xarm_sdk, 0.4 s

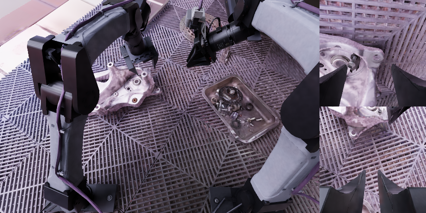R 414 -84 163, 5 81 -58, 100 -8 -2, 18. L 461 78 70, 22 -6 -97, 38 -92 14, 70. Camera 46 3 565, 44 2 -90, 2 -100 -1
right.set_servo_cartesian([414.3, -84.0, 162.8, -178.5, -54.6, 84.5])
right.set_gripper_position(179)
left.set_servo_cartesian([460.5, 77.6, 69.7, 171.6, -10.4, 23.8])
left.set_gripper_position(682)

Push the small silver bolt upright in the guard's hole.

right.set_servo_cartesian([414.5, -84.0, 163.1, -178.6, -54.7, 84.5])
right.set_gripper_position(185)
left.set_servo_cartesian([457.2, 78.2, 57.8, 172.8, -9.0, 23.6])
left.set_gripper_position(687)
